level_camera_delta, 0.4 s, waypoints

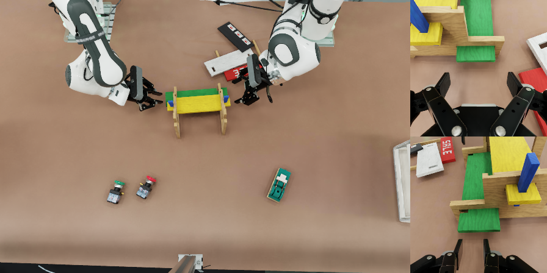R -192 995 521, 70 70 15, 9 12 -99, 32. L 115 993 544, -71 71 -5, -7 0 100, 89. Camera 1033, 0 94 34, 100 0 0

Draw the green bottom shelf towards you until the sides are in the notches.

R515500494501502500501 L500500500500500500501
